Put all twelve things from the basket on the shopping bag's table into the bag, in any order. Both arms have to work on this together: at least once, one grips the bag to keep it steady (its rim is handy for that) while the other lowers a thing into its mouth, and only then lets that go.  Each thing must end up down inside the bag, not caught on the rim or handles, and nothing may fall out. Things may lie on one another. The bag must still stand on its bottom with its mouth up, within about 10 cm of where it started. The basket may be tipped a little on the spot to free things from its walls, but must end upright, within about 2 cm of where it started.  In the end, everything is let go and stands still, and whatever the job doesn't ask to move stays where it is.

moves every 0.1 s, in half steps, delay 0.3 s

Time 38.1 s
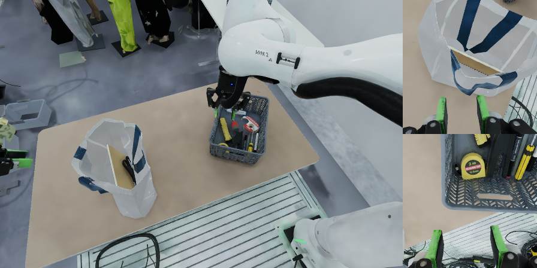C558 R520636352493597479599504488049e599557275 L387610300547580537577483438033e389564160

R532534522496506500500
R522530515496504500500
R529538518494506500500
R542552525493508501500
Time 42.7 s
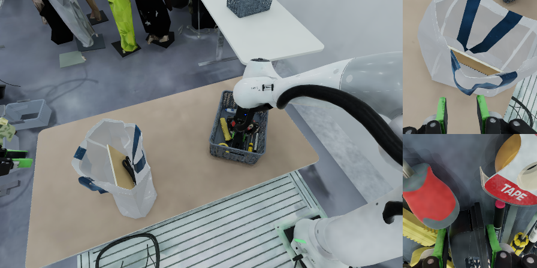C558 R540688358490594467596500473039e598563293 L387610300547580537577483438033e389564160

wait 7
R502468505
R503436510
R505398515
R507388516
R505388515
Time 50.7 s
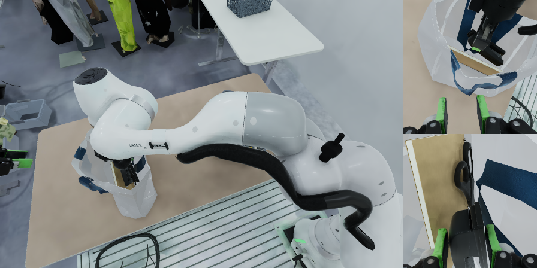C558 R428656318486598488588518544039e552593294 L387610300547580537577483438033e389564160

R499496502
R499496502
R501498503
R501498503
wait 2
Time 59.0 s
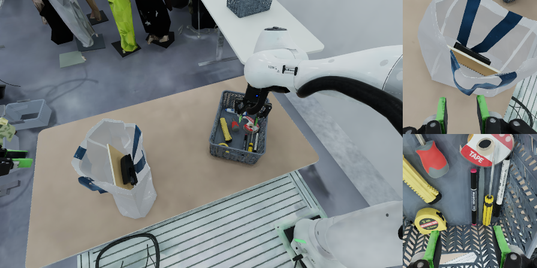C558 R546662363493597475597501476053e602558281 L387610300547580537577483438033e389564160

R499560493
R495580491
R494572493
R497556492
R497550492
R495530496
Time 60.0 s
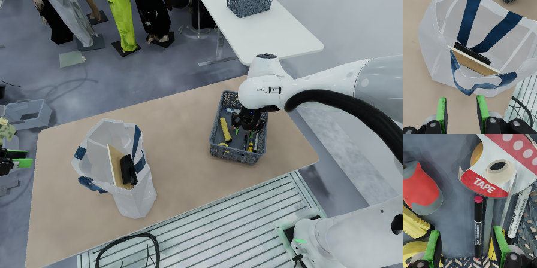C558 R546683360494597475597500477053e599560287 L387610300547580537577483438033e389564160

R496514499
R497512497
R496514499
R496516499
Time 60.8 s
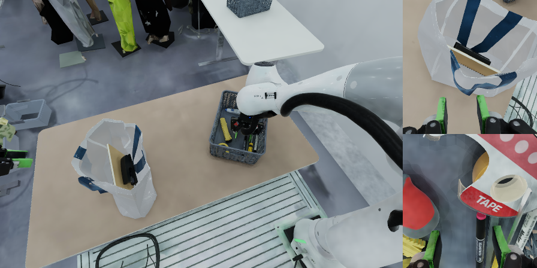C558 R546690359494597475597500477053e598561289 L387610300547580537577483438033e389564160

R496500499499502502471
R500500500500500500473
R500500500500500500482
R500500500500500500491
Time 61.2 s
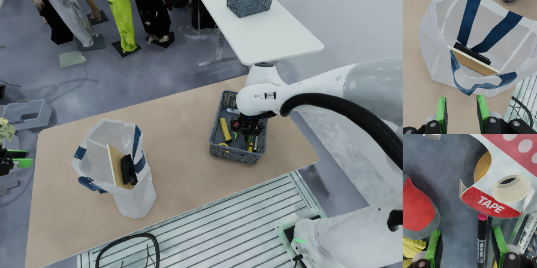C558 R545690359493596475597501476042e598562289 L387610300547580537577483438033e389564160

hold
hold
hold
hold
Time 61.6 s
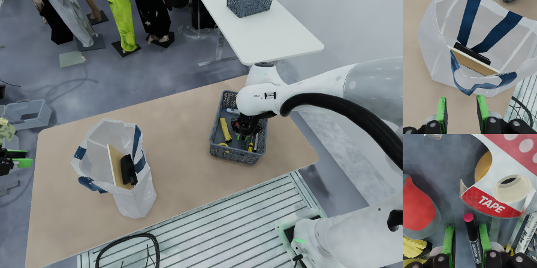C558 R545690359493596475597501476023e598562289 L387610300547580537577483438033e389564160

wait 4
R502504501
R501506503
R501504503
hold
R499500502500500500476
R500500500500500500476
R500500500500500500478
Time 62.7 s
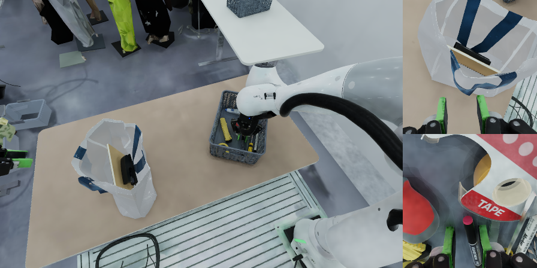C558 R545691359493597475597501476023e598562290 L387610300547580537577483438033e389564160

R500500500500500500487
R500500500500500500490
R500500500500500500490
R500500500500500500490
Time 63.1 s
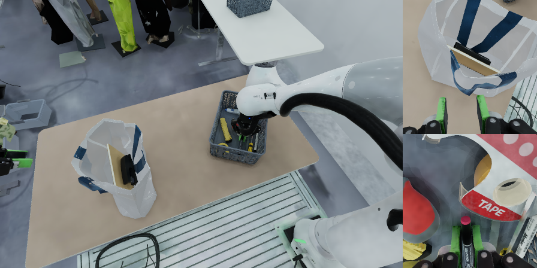C558 R545691359493597475597501476010e598562289 L387610300547580537577483438033e389564160

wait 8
R500468504
R501438509
R504400510
R507390509
R495388507
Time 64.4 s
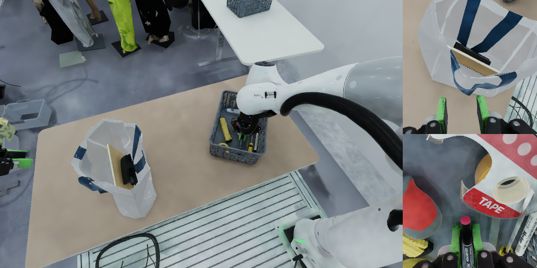C558 R545685361493597475597501476009e599561287 L387610300547580537577483438033e389564160

R484392502
R463400490507492499491
R451406482518486499491
R440412474520486499491
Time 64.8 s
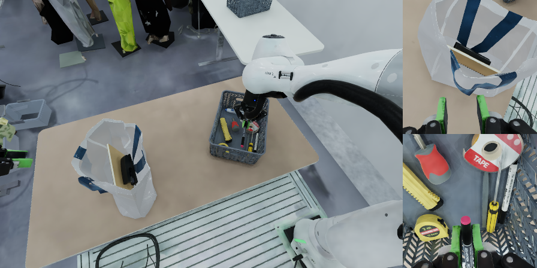C558 R543662362492597475597502476009e602558279 L387610300547580537577483438033e389564160

R436418472518488499491
R434422476516486498491
R432422475518486499491
R434420471517488500491
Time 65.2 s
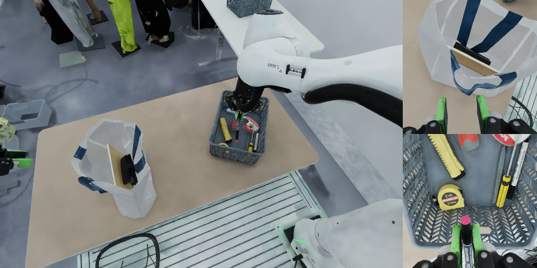C558 R531642358494599487599505487009e603556271 L387610300547580537577483438033e389564160

R436424472517488500491
R428432471518488499491
R421436471518488499491
R428452475515490500491
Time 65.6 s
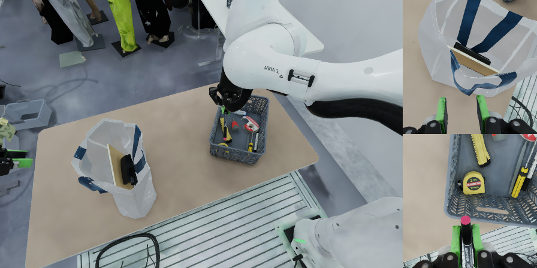C558 R516626352493600499600507498009e602556267 L387610300547580537577483438033e389564160

R439466480512492498491
R445474482510492497491
R464482488507496499491
R464486488506496500491
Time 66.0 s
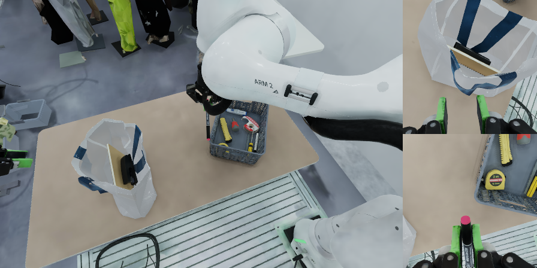C558 R500615346493599510600506507009e599556267 L387610300547580537577483438033e389564160

R452488485509494499491
R431484474511492500491
R457490485507496499491
R463494491504498500491
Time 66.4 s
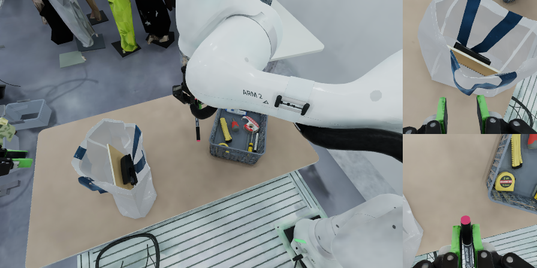C558 R490611342492598515599506513009e596557269 L387610300547580537577483438033e389564160

R448494484507496499491
R429496474511494500491
R458498485507496499491
R464496492506496500491
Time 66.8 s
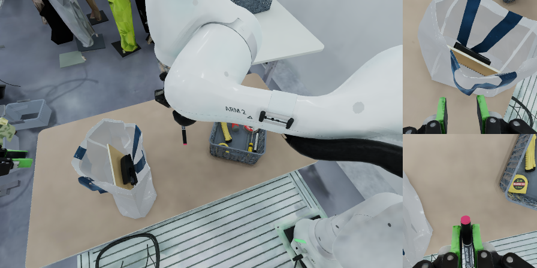C558 R479610338491598520598506517009e592558272 L387610300547580537577483438033e389564160

R450496484508494501491
R429498472511494500491
R456500487507498499491
R460496493504498500491
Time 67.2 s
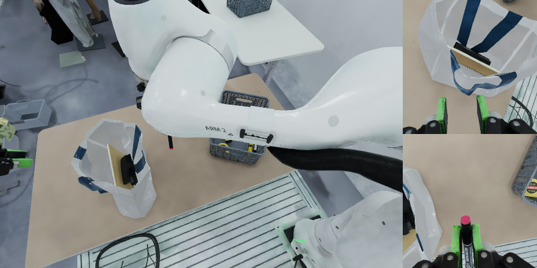C558 R469610334490596525598505522009e586560275 L387610300547580537577483438033e389564160

R450494486506494500491
R429498472511492500491
R457500485507498499491
R461496489506498500491
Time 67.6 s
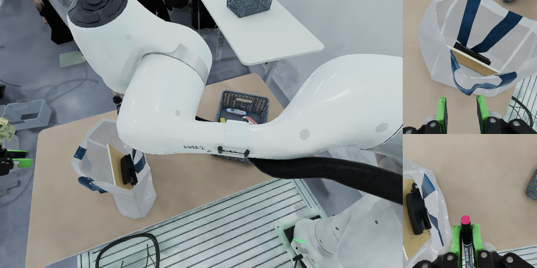C558 R458610330488595529597504526009e579564278 L387610300547580537577483438033e389564160

R450494484508496501491
R429500472511494500491
R454502486505496498491
R468518498
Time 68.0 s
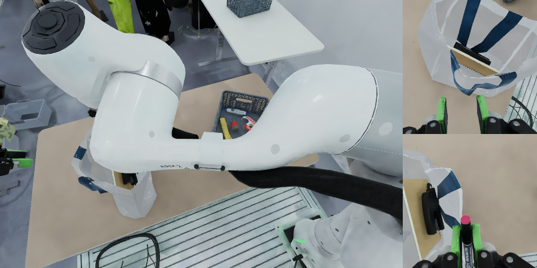C558 R447610325487593534596503529009e570569279 L387610300547580537577483438033e389564160

R468536498498498499491
R455554488498496499491
R467558497496498499491
R485558505494500498491
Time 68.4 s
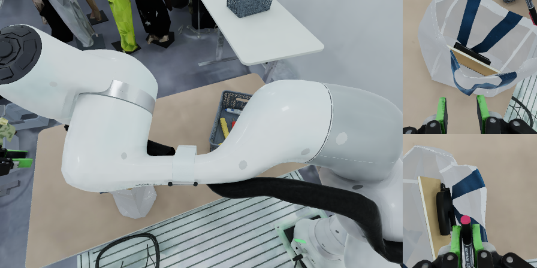C558 R438615322487593535595501532009e562575280 L387610300547580537577483438033e389564160

R491564505492502499491
R493542501
R493542501496500500491
R494550500494500498491
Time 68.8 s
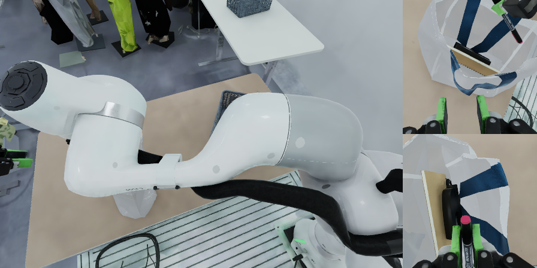C558 R433628321489594531594501533009e557580282 L387610300547580537577483438033e389564160

R490572503492500499491
R489548506
R492540503494500500491
R494548500493500497491
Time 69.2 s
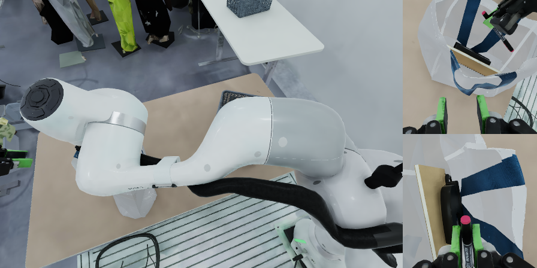C558 R431640321490596527594501533009e556582284 L387610300547580537577483438033e389564160

R488568502493500497491
R489546506
R493526501496500500491
R496524499494500500491
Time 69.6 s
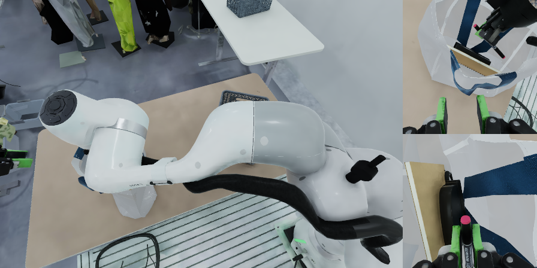C558 R429652322491597522594501533009e553586286 L387610300547580537577483438033e389564160

R495534502
R493528506
R497516503498500499491
R497510501
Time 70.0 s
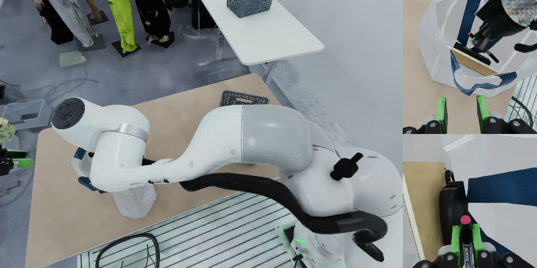C558 R428659322492598519594502533009e551589287 L387610300547580537577483438033e389564160

R496512500
R496512500498500499491
R497512501
R497512503497500501491
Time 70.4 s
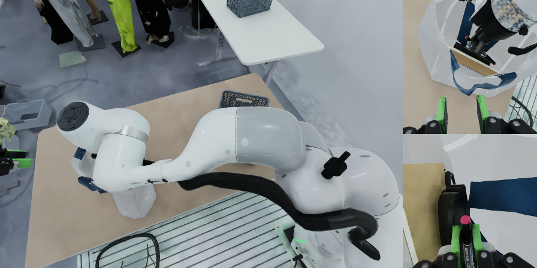C558 R428663322492598518594501533009e550591288 L387610300547580537577483438033e389564160

R497506503
hold
hold
hold
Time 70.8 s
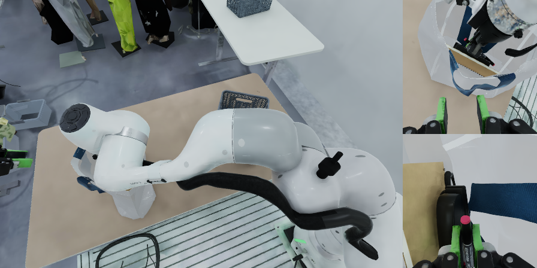C558 R427665322492598517594502533009e549592289 L387610300547580537577483438033e389564160

hold
R499500502500500500514
R500500500500500500510
R500500500500500500510
hold
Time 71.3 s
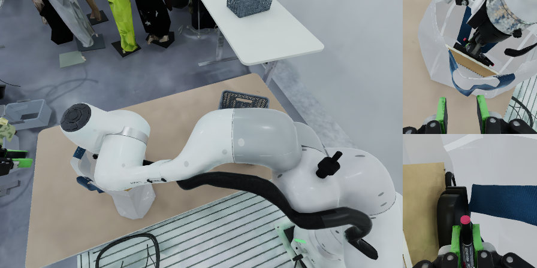C558 R427665322492598517594502533009e549592289 L387610300547580537577483438033e389564160

hold
hold
hold
hold
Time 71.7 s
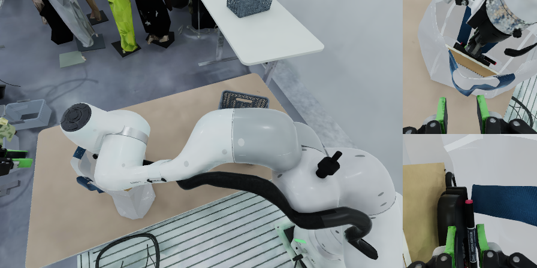C558 R427665322492598517594502533019e550591288 L387610300547580537577483438033e389564160

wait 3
R507452499504500501500
R514406497510500502500
R523376496514500503500
R522390494514500502500
R519404501514502503500
R519400501514502503500
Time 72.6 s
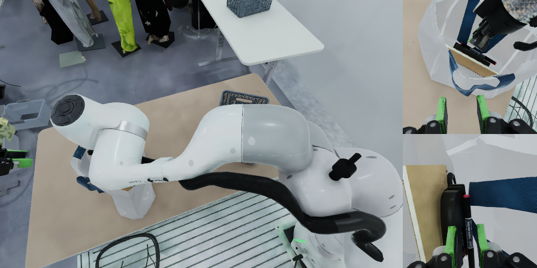C558 R429648321490597522594502533019e553587286 L387610300547580537577483438033e389564160

R548410509507506499500
R576432520500510494500
R579472528494510493500
R570496524493508495500
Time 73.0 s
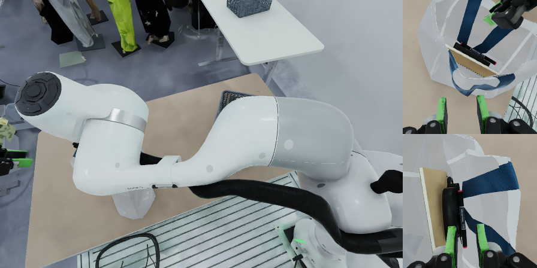C558 R434629322488595530595501532019e558579282 L387610300547580537577483438033e389564160

R566508518491508494500
R540502512494506498500
R544498513495506496500
R555502513494508493500
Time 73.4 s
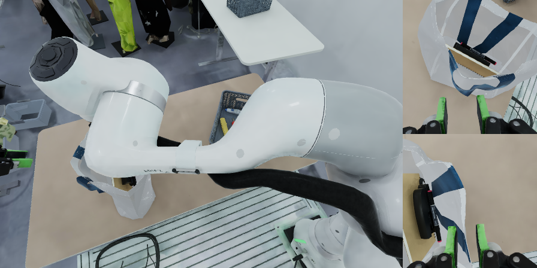C558 R451624327496596527597497524019e568571281 L387610300547580537577483438033e389564160

R573502523491510494500
R546498514494506498500
R543502511495506496500
R550504514493508495500
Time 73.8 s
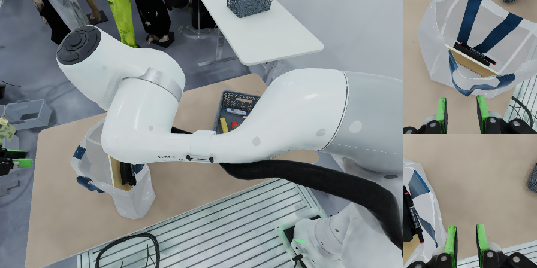C558 R462623331501597523598495518019e573568281 L387610300547580537577483438033e389564160

R573500523491510494500
R549496513494504498500
R542500508495504496500
R552502515493508495500
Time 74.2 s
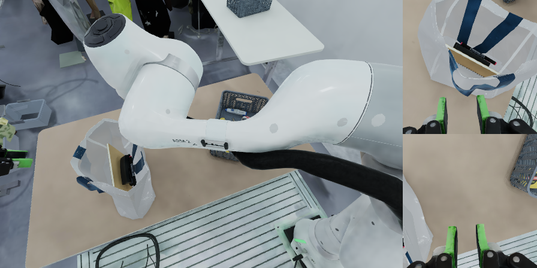C558 R471624334505598519599492514019e578565280 L387610300547580537577483438033e389564160

R572500525491512494500
R547498512494506498500
R542502508495506496500
R554504515491508494500
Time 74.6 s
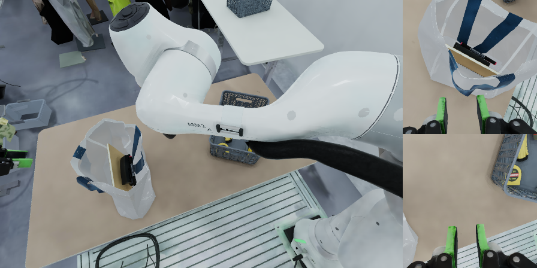C558 R484623339510599513599489508019e583562279 L387610300547580537577483438033e389564160

R572502525490510494500
R542498515494506498500
R538506507495506496500
R553512513493508495500
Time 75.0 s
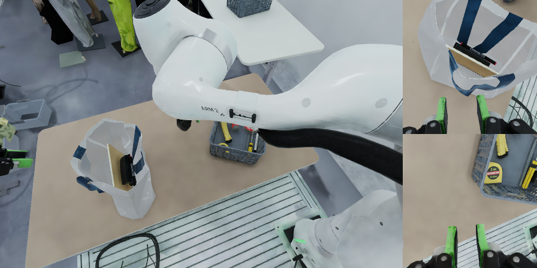C558 R494624341514599508599485504019e587561278 L387610300547580537577483438033e389564160

R572514525491510494500
R544506513494506498500
R538514507495506496500
R551522512493510495500
